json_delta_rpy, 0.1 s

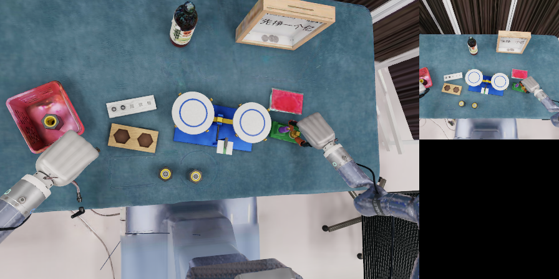R 405 -276 23, -13 23 -96, 87 49 0, 24, tips -13 98 120, -27 124 138, -29 76 89, -43 78 74, -58 79 61. L 336 366 150, -18 -18 -97, 69 -72 0, 0, tips 2 100 108, 24 105 137, 23 80 76, 40 82 68, 57 81 60. Camera 350 246 894, 5 -25 -97, -3 -97 25

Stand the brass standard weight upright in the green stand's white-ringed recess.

{"right": {"position": {"x": 0.2, "y": -0.3, "z": 1.0}, "grip": 0.38, "thumb": {"thumb_x": -0.5, "thumb_y": -1.4, "thumb_z": 1.9}, "index": {"index_x": 0.0, "index_y": 2.3, "index_z": 0.4}}}
